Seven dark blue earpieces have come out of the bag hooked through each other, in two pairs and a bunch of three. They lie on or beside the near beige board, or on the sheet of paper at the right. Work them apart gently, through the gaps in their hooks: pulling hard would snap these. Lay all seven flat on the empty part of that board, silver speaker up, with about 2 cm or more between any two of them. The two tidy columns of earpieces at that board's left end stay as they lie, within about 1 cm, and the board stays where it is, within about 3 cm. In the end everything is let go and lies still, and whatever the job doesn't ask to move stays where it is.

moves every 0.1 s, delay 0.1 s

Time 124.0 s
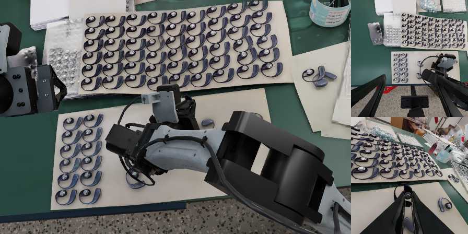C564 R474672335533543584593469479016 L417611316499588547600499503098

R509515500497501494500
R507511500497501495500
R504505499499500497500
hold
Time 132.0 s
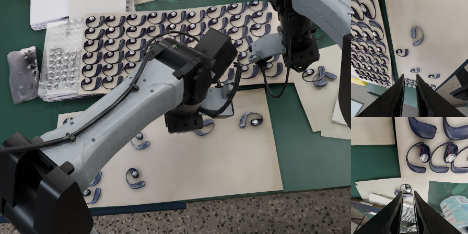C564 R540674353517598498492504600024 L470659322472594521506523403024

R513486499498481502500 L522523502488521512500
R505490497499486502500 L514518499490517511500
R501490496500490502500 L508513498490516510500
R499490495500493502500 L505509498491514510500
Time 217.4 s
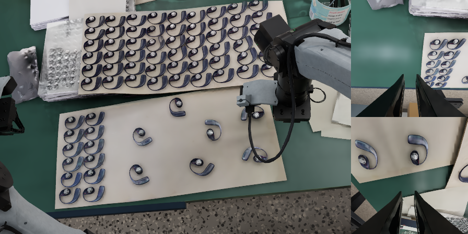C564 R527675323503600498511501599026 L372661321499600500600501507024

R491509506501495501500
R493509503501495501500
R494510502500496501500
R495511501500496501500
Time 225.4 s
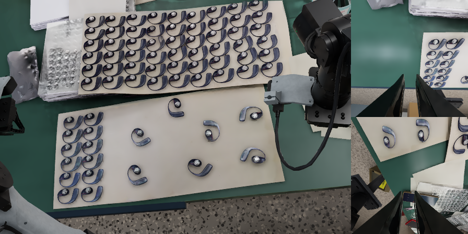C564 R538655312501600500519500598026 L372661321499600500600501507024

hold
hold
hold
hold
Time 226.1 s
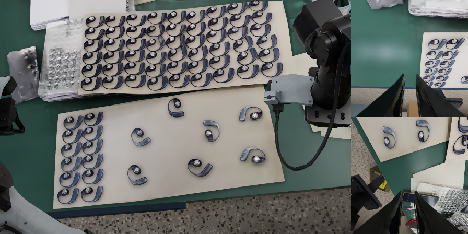C564 R538655312501600500519500598026 L372661321499600500600501507024

done
